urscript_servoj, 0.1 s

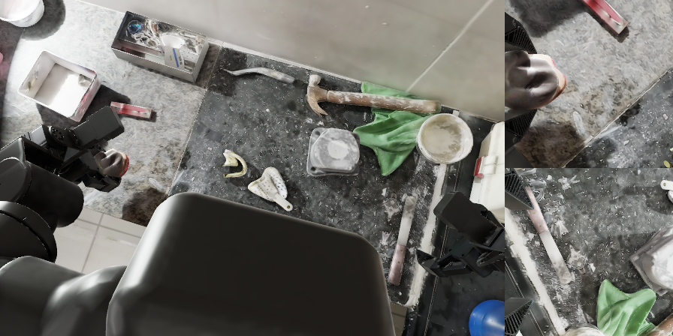R joints 87 -87 -52 -134 -33 42 20, 270 -321 128, 18 21 -96, 92 -38 9, 98. L joints 37 22 11 -132 -47 55 -73, 192 360 63, 13 -11 -98, -65 -76 0, 63. Camera 107 1 977, 20 7 -98, 32 -95 0
servoj([1.5111, -1.5205, -0.9005, -2.3457, -0.5737, 0.7283, 0.3420]) # right
rq_move(12) # right
servoj([0.6512, 0.3851, 0.1949, -2.2995, -0.8139, 0.9552, -1.2712]) # left
rq_move(98) # left

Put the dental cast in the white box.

rq_move(9) # right
servoj([0.5640, 0.4658, 0.1939, -2.3301, -0.9290, 1.1453, -1.3655]) # left
rq_move(200) # left
